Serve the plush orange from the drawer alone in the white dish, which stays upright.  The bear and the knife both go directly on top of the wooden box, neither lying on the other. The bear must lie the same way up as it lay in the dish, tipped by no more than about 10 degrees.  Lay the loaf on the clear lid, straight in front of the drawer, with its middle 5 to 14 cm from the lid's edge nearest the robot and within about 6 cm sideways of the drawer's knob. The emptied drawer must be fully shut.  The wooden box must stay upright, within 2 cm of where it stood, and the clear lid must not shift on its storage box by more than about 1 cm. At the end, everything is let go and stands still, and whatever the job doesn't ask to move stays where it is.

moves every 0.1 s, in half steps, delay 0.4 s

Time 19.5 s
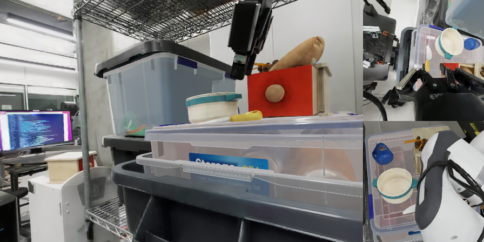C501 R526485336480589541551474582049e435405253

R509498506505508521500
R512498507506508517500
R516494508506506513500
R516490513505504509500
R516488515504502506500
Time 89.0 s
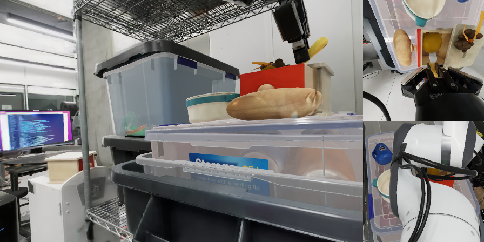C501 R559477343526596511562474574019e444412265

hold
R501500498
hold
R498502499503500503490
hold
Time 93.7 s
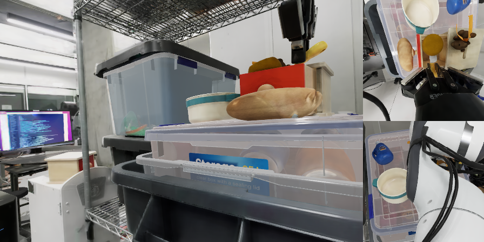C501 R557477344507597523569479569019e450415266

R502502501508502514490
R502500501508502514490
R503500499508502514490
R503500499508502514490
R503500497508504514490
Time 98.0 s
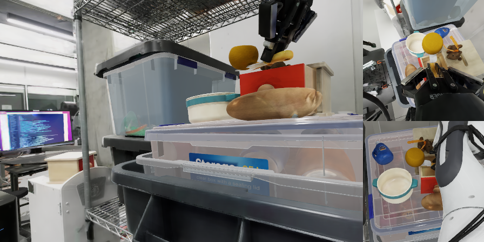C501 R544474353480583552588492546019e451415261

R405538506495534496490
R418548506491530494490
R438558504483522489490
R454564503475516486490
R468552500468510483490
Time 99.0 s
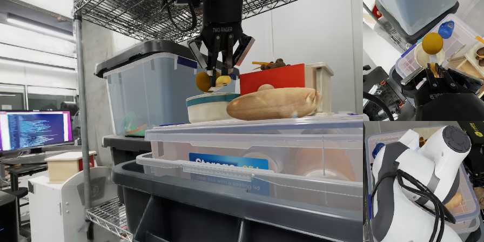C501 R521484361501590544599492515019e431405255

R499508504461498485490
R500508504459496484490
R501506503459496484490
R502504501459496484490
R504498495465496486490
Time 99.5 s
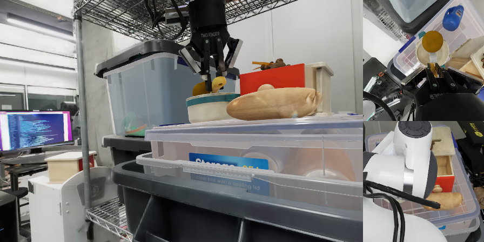C501 R520486361511597522597485516019e432406259

R507494488470496488490
R510490480480496492490
R511486472487496495490
R511478466498496499490
R512468459504496500490
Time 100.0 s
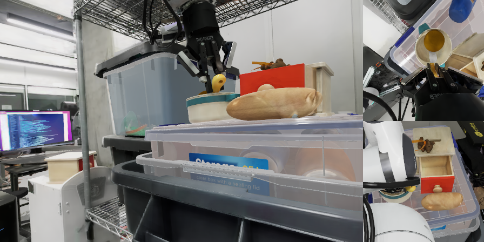C501 R520487360519598499596481520019e434408264

R509462456510494502490
R500458457513492505490
R489470468511490504490
R481486477506490502490
R477500487502490501490
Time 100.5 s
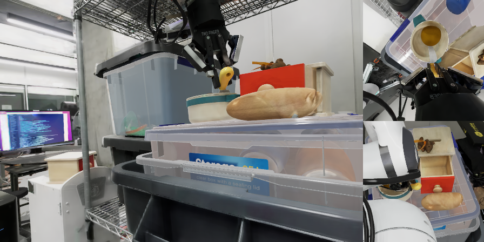C501 R525483355520598497596480518019e435408264

R475506492502490501490
R476508495502490501490
R478506496502490501490
R482504497502490501490
R486502499502494501490
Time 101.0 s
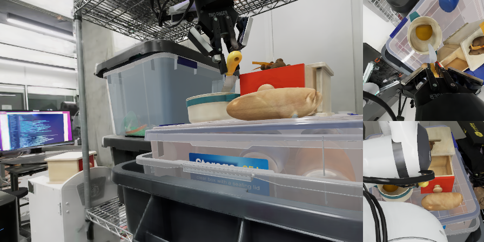C501 R526478351519598501597481517019e433407261

R492502499
hold
hold
R504502501
R504502501
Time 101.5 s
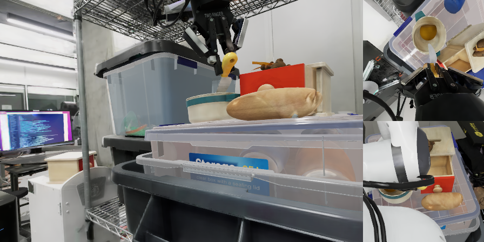C501 R523479351518598502596482521019e432406259

R504500501
R504500501
R504500501
R504500501
R504500501
R504500501
R504500501
R504500501
R504500501
R504500501
R503500503
R503500503
R503492499507504503490
R501482496514508508490
R503470488523516511490
R501460481531518514490
R501452475535522516490
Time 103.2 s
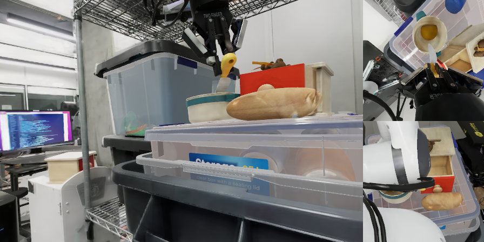C501 R523479351518598503596482521019e431406258

R498450471538524517490
R504456467539526515490
R509462465538526513490
R531472465536530506490
R550478466536532501490
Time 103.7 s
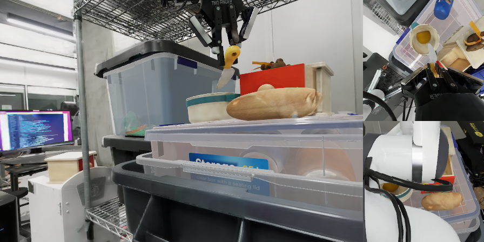C501 R526473350509598520599490505019e431405255

R536490473524524499490
R543496474522522498490
R551496479521524495490
R548496482519522497490
R560500489519522497490
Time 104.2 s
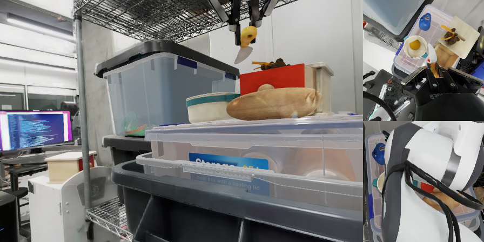C501 R536466346511591541599495484019e430404251

R571502500517522496490
R570506508515520495490
R574508525511518494490
R578508541509516495490
R563506542506512496490
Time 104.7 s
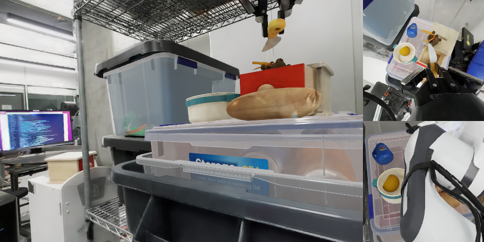C501 R547464343520584550595496470019e431404250

R566508552505510498490
R568508561503508497490
R554504553503506497490
R555506558501506498490
R552508559
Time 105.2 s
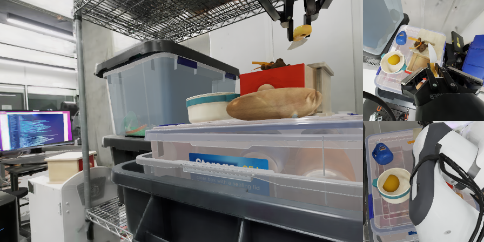C501 R560465347528580553592494462019e438407255

R547508555499506497490
R539516550495504502490
R529522541489504506490
R521522534486504508490
R515520527486502509490
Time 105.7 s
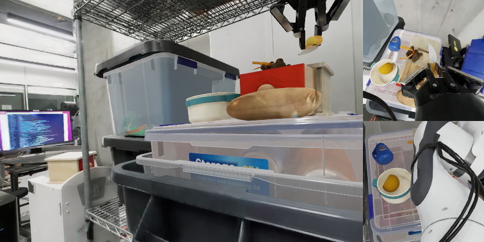C501 R570467356530579553591492459019e446412262

R512516520488502508490
R508516512489502506490
R506516507489502506490
R502518505489502506490
R500520504489502506490
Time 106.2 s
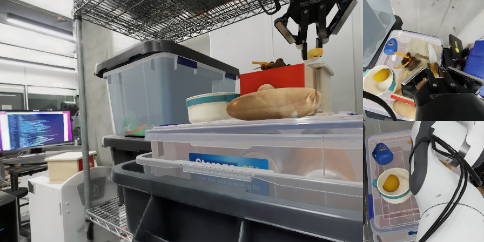C501 R574471362528582550591494459019e453418268

R499514502491504505490
R498510499492504503490
R497504497492504503490
R495502496493502502521
R493502495493502502521
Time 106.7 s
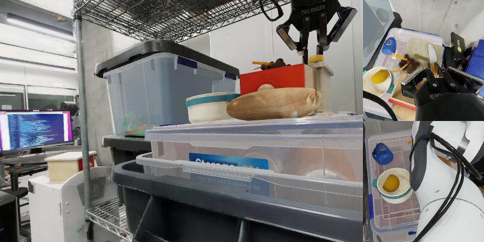C501 R576474364526584548591495459019e455421270

R493502495493502502521
R493502497495502502512
R494500498
hold
hold
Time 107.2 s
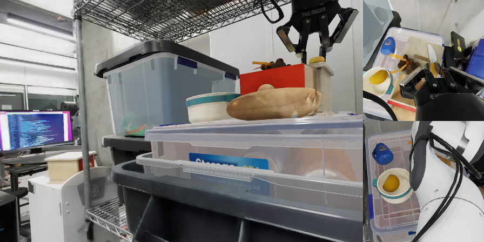C501 R576475364526584547591494459036e456422271

hold
hold
hold
hold
hold
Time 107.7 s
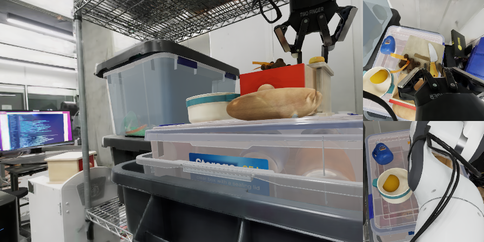C501 R575474363526585545591494458039e455420270

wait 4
R495484491506500496500
R491468484510500491500
R468462466514506491500
R440464451516510491500
R423472444516512493500
R402486442513516499500
R392498441512520503500
R387506438509524504500
R409508447506518502500
R410510443506518502500
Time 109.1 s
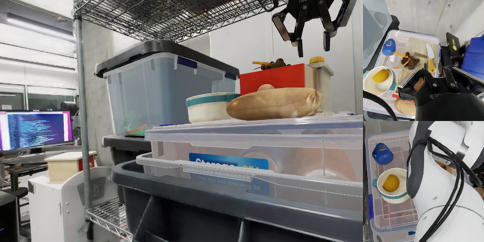C501 R571468358533581548588493452039e447414265

R409510441506520502500
R405512437506524502500
R420508447504518500500
R426518454505514498500
R434526459505510498500
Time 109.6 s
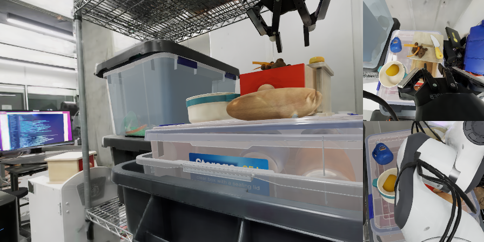C501 R558468351535581548582498443039e436406256

R441534464505508498500
R448534469504506495500
R455528474504506495500
R462518481504504495500
R469514486504504495500
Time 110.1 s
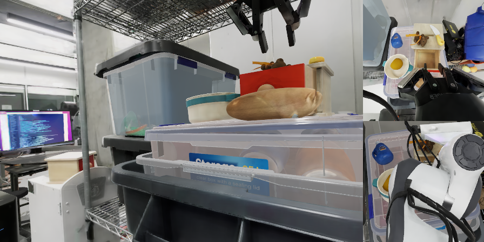C501 R546472343538581545576501435039e426403248

R475512488504502495500
R477514489504502495500
R478516489504500495500
R478516489504500495500
R480512492504500495500
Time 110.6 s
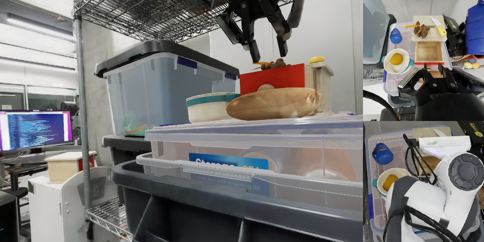C501 R541476340539581545574501433039e423402245

R481506495504500495500
R484500496504500495500e480498496
R486498497504500495500e480498496
R489496496504500495500
R490498494504500495500
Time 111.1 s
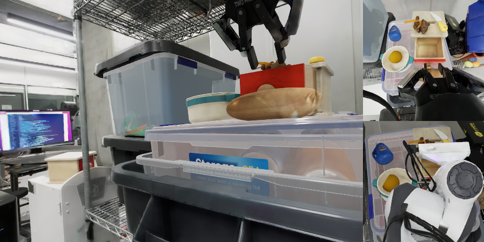C501 R540479339539581544574501433039e422402244

R490498492
R491500494
R495500496
hold
hold
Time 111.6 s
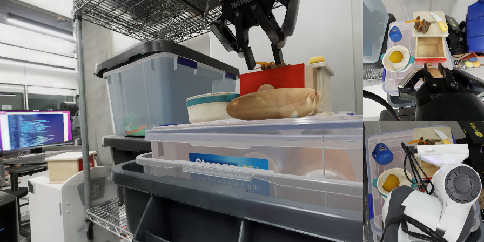C501 R539479339541579545574501432039e421401244

R503500503
R503500503
R503500503
R503500503
R503500503
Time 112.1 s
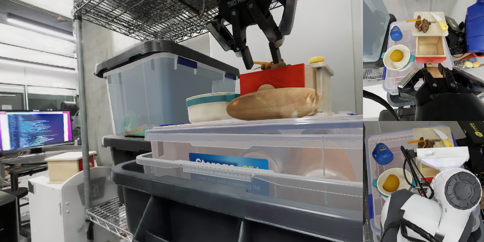C501 R538479338541579546574500433039e419401243

R503500503
R503500503
R503500503
R503500503
R503500503
R503500503
R503500503
R503500503
R503500503
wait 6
R502516501
R503532503
R511546511
R518552520
R527540530
R535522537
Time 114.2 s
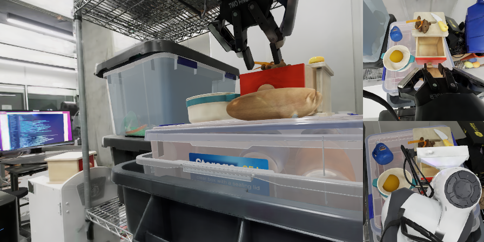C501 R538480339541579546574501433039e421402244

R547506551
R556498561
R562498567
R562498567
R550500554
